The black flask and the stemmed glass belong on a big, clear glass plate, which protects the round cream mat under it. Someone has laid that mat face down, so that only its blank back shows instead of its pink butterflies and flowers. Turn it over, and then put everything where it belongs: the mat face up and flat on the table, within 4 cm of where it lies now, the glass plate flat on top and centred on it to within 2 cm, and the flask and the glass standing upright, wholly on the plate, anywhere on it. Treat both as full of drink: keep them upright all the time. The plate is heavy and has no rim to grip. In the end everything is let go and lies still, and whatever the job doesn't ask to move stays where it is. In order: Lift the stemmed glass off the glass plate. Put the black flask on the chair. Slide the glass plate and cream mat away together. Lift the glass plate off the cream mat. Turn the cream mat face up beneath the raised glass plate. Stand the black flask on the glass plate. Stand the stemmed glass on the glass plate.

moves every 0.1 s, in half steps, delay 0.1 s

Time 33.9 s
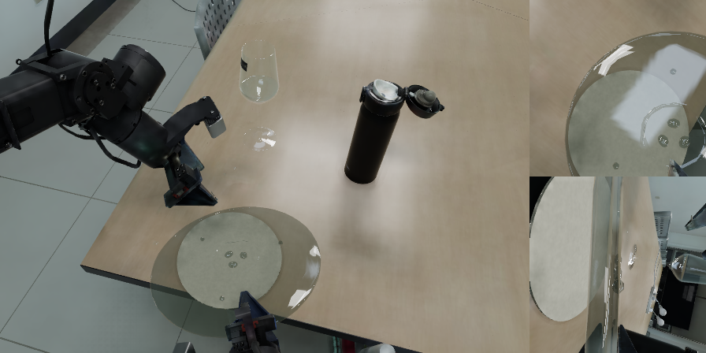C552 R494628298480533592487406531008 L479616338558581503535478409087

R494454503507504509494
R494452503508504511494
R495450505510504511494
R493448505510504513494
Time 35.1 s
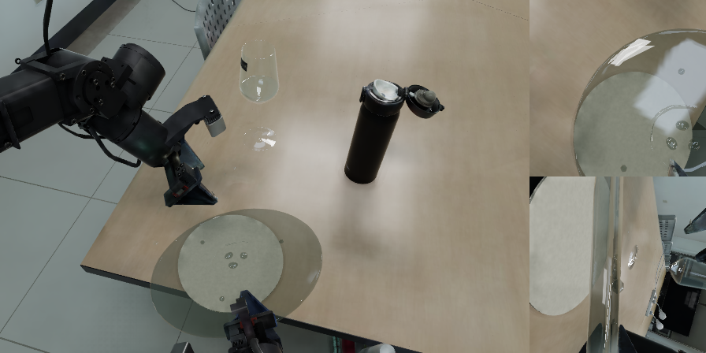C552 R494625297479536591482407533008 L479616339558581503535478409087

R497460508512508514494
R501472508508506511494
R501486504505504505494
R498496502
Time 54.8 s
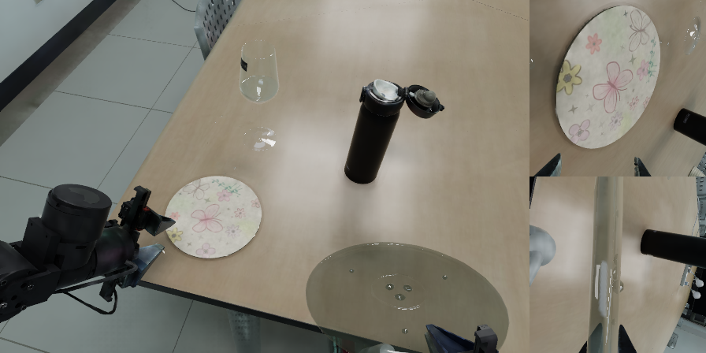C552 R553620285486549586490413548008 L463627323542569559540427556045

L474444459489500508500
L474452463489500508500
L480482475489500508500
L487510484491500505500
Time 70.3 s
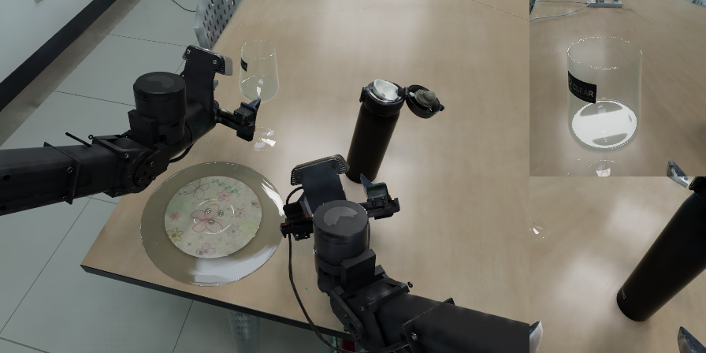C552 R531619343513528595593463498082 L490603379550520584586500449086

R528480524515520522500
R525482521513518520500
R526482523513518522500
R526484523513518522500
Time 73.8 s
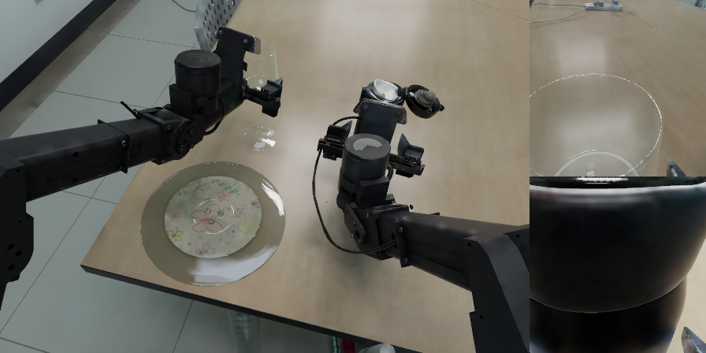C552 R551618372535519592594499465080 L500605395550519584586500449080

R498504500498498498476 L500510502498500502480
R500504500498500498484 L502510502498502500485
R500504500498500498484 L502512502498502500485
R500504500498500498484 L500512502498500502485
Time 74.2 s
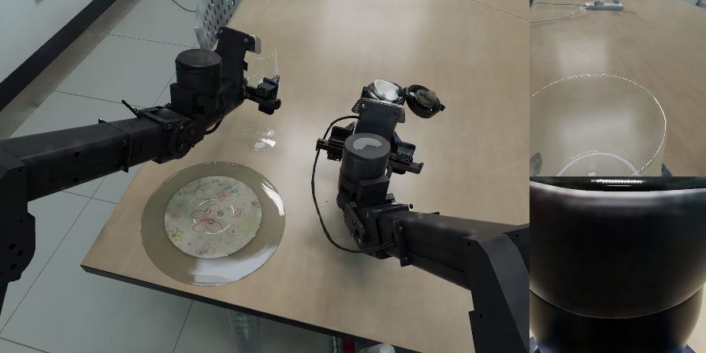C552 R551619372533519592594499467066 L500605396550520584586500449070

R500490500 L502496500
R500476498 L500482500
R502448498 L500452500
R502420500 L500424500
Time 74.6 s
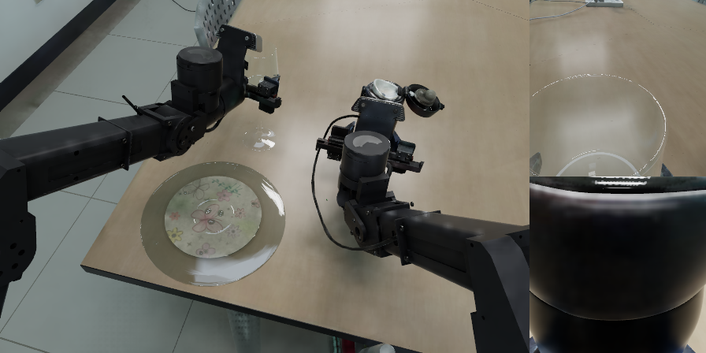C552 R551618372533522592594497467066 L500604396550522584586500449070

R500424502 L500432498506500497490
R499432506514500502490 L498444498509500495490
R499442506517500504490 L500460500507500495490
R501448506515500504490 L500466500507500495490
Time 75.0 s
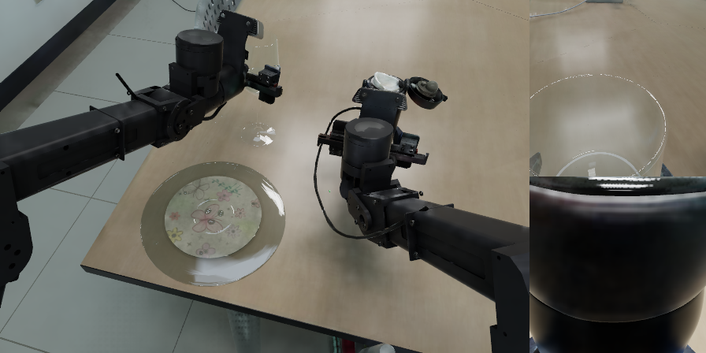C552 R551616371533527590594494467066 L500600396550525583586500449070

R499446506517500504490 L500464500509500495490
R499442506519500503490 L498464500509500495490
R499448506517500504490 L498468500507500495490
R501466506510500503490 L500476500506500497490
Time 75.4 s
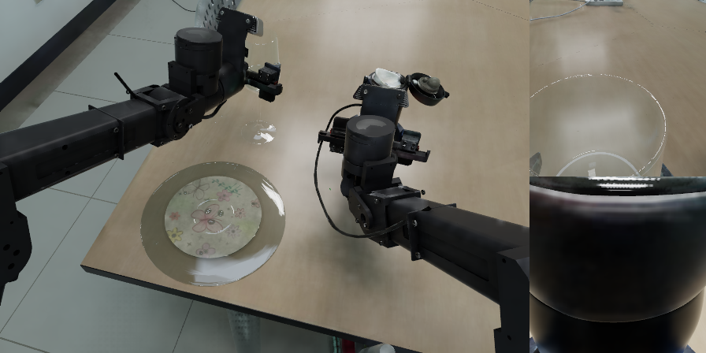C552 R551612372533524591594495467066 L500598396550523584586500449070

R500486502 L500488500
L500494500
L500496500
hold
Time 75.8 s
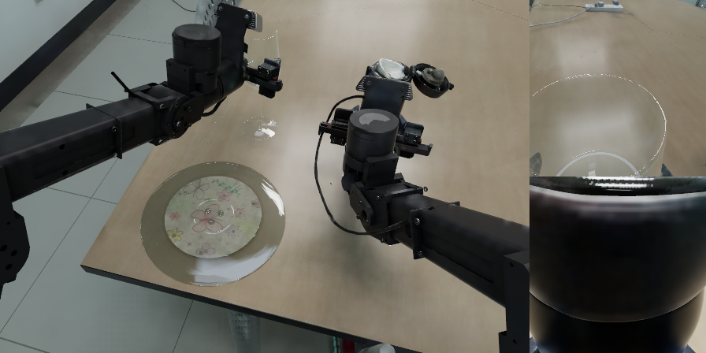C552 R551609372533521592594497467066 L500596396550521584586500449070

hold
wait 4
R480502489500496500490
R459502480500490500490
R437500471502484500490 L487500484500504500490
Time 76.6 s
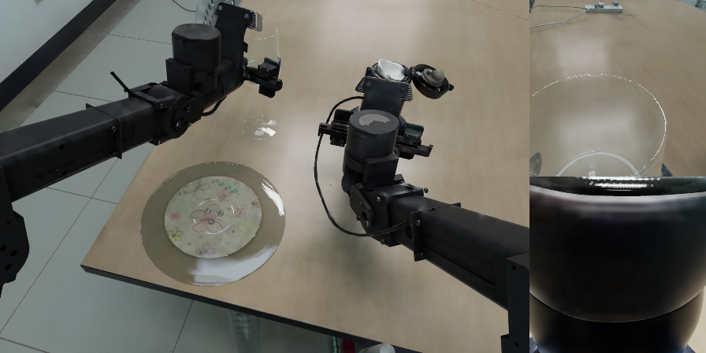C552 R549609371532522592595497468066 L500596396550521584586500449070

R425496469502480500490 L475500469500508500490
R440494474502484502490 L479498469500508498490
R444496474502484502490 L470498462500510498490
R439498471502484502490 L462504449500512500490
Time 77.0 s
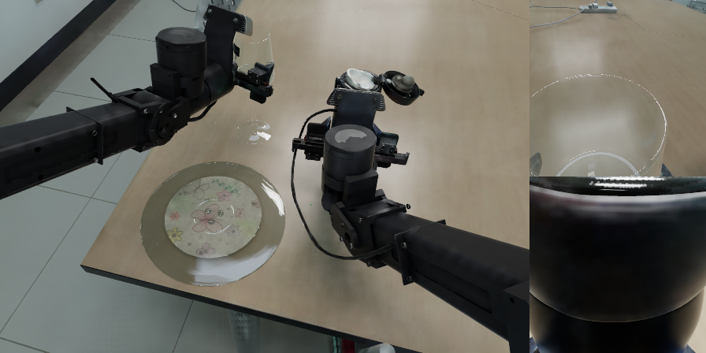C552 R537609365521522595598497479066 L497595390553521582584500446070

R446500474502486500490 L464506451500514500490
R437498471502484500490 L464502451500514500490
R437498469502484502490 L462504445500514500490
R443498472502484502490 L466506448500514500490
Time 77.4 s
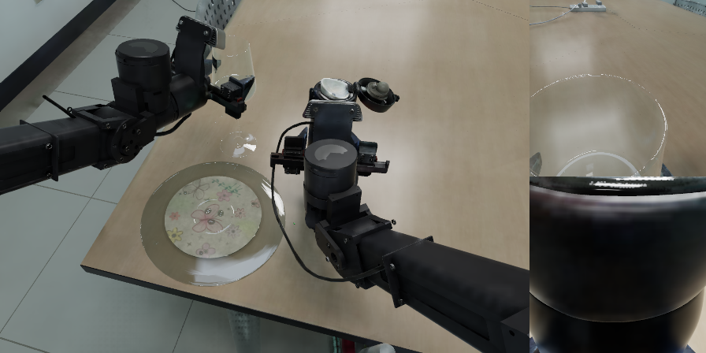C552 R526609359512522597599497489066 L488594380559520578580499440070

R439498472502484502490 L464506449500514500490
R437498469502484502490 L461508443498516500490
R441500472502484500490 L466510448498514500490
R439500471502484500490 L466508448498514500490
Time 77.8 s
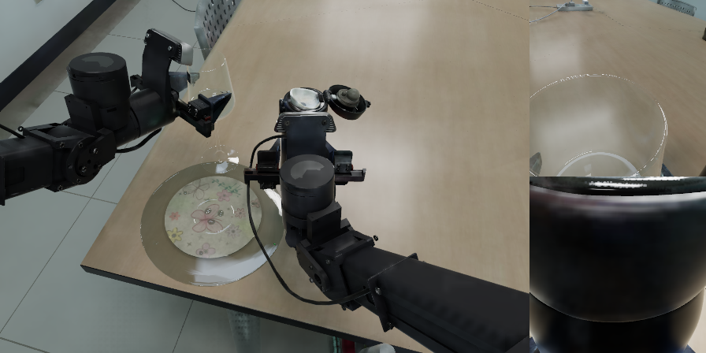C552 R514608354501522598600497499066 L480593370565520573575499434070

R437500469502484500490 L463512443498516500490
R443498472502486502490 L466512446498516500490
R441498470502484502490 L464512447498516500490
R439500469500484502490 L461514441496516501490
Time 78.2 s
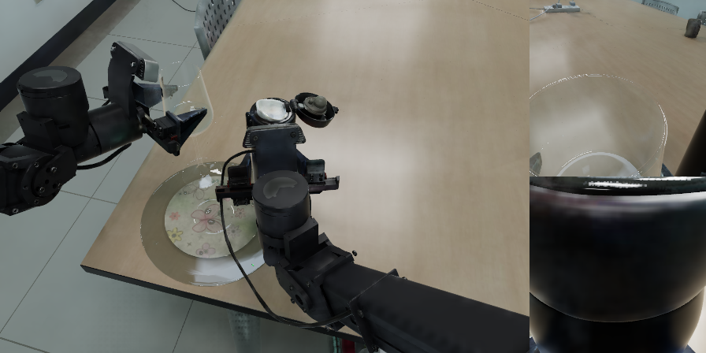C552 R503608348491521597599497510066 L472593360570519568570499428070

R443500472500484502490 L466514448496514501490
R450518477500486500490 L476532457496514501490
R461536481500490500490 L478552461494512503490
R478550491 L488562475494508503490
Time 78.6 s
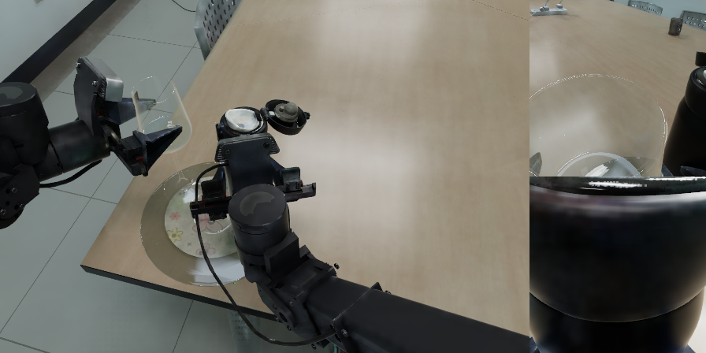C552 R492609342481520596598498519066 L465595350575518563564499423070

R491558495 L498560488496506501490
R498540500 L504542497
R498520500 L504532497496504501490
R498514500 L504520497
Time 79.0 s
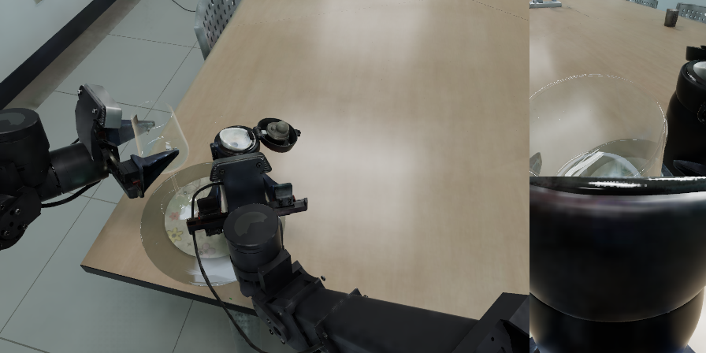C552 R491616342481521596598498520066 L464600349576518562563500423070

R500514500 L502520498494502501490
R500512500500500500522 L502522498492502501518
R500512500500500500522 L504522497492502501518
R500520498497500496517 L504524497492502501513
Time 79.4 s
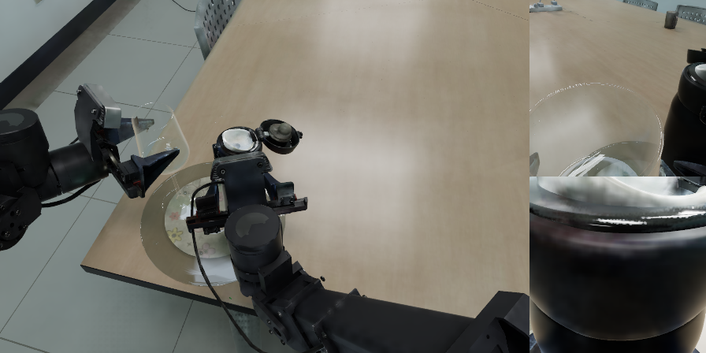C552 R491613342480517597598500520078 L464600349576517562563501423078

R503540495489500492500 L501528496490502501500
R503540495489498492500 L501526496490502501500
R501532496491498493500 L501520496492502501500
R500520498 L500514498
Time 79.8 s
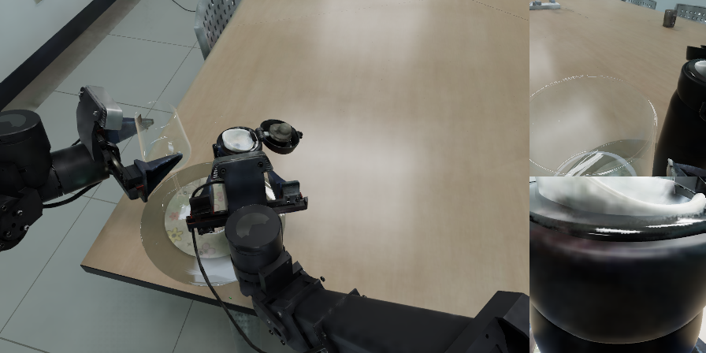C552 R491615342481519596598498520087 L464602349577518561562500422085

R504490473494500499500 L479490483494500503500
R511468448492500497500 L459468468493500505500
R513440425490500499500 L440444452493500509500
R518432415486500500500 L433438443492502513500
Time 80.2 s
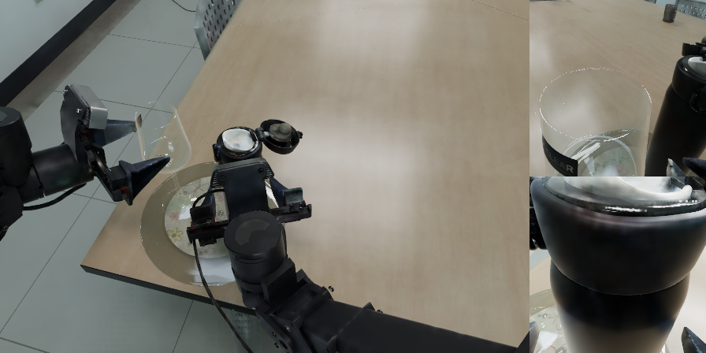C552 R493610334480524595598497521087 L457596344576523561563498422085

R521438408483502496500 L429438440490502514500
R523444406481502495500 L428442438488502514500
R520454416483502494500 L437452443488502512500
R520460428485502496500 L448460447487504510500
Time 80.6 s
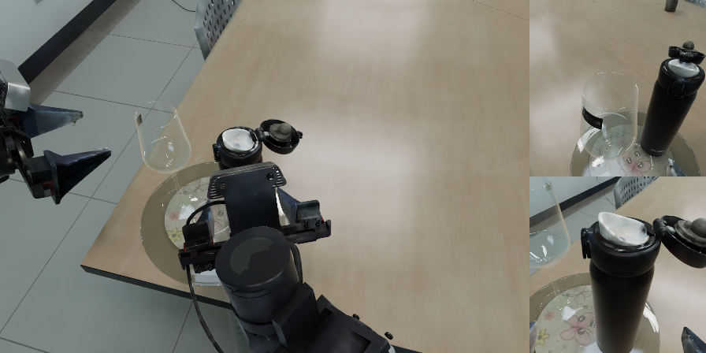C552 R495598318480532593598498522087 L445584335574530561564500423085

R514478460492502497500 L473482466491504505500
R508494485 L493496483496504503500
R504502499 L501500494
L502496498
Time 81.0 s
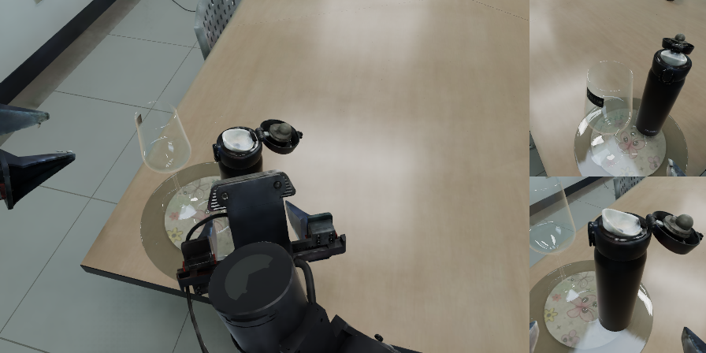C552 R497594311481536591598497522087 L439581330573536559563498423085

L502496498
L502496498
hold
hold
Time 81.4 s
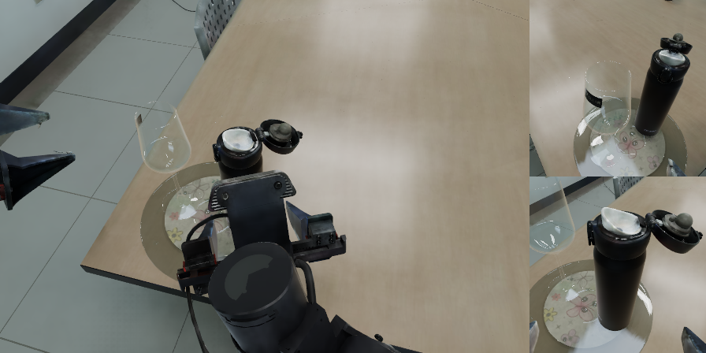C552 R497594311481537591598497521087 L439580330573536558563499422085

hold
hold
hold
hold
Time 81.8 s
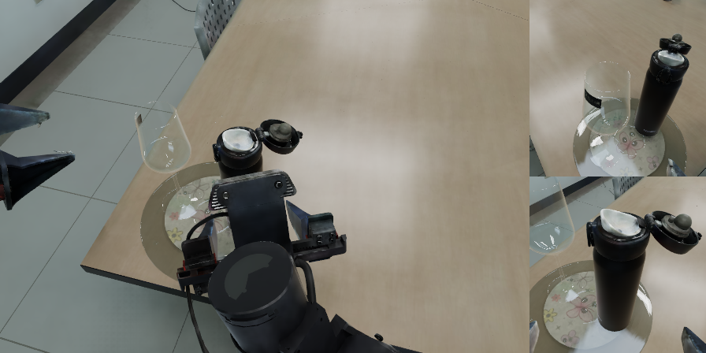C552 R497594311481536591598497521087 L439580330573535558562499422085

hold
hold
hold
hold
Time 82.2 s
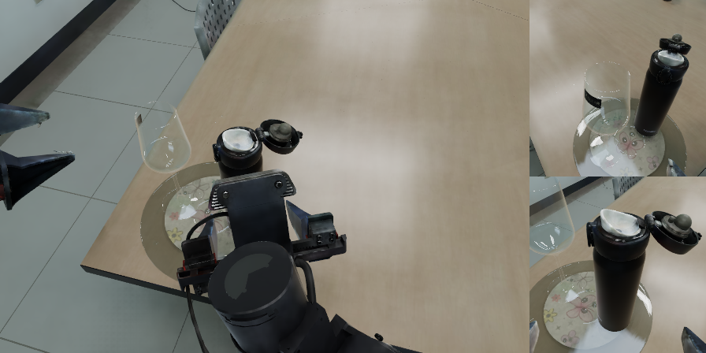C552 R497594311481536591598497521087 L439580330573535558562499422085

hold
hold
hold
hold
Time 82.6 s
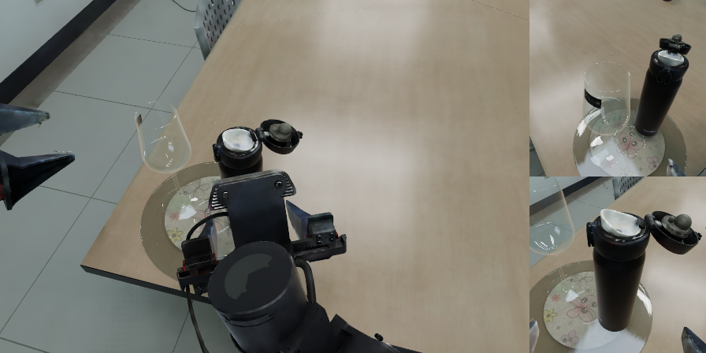C552 R497594311481536591598497521087 L439580330573535558562499422085

done
